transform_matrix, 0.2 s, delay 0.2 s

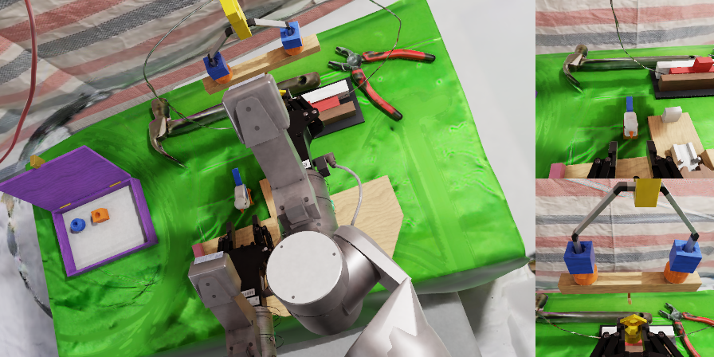R 483 -58 183, 87 -1 -50, -1 -100 0, 18. L 360 63 59, 87 -5 -50, -5 -100 0, 33. Camera 278 -105 713, 21 16 -96, -29 -93 -22
right matrix: 0.498 -0.014 0.867 0.483 -0.007 -1.000 -0.012 -0.058 0.867 0.000 -0.498 0.183; gripper: 0.018
left matrix: 0.495 -0.054 0.867 0.360 -0.024 -0.999 -0.049 0.063 0.869 0.003 -0.495 0.059; gripper: 0.033

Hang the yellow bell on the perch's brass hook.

right matrix: 0.487 -0.005 0.873 0.487 -0.004 -1.000 -0.003 -0.058 0.873 -0.002 -0.487 0.184; gripper: 0.000
left matrix: 0.494 -0.058 0.868 0.360 -0.026 -0.998 -0.051 0.063 0.869 0.003 -0.494 0.060; gripper: 0.034
